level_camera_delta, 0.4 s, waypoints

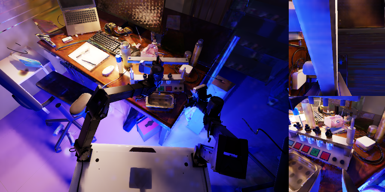R 251 707 499, -40 21 89, 91 0 41, 36. L 75 607 656, 15 6 99, 5 -100 5, 17. Camera 839, -1 83 56, 100 1 0

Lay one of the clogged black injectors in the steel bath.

R500500500500500500499 L438457498506500494483
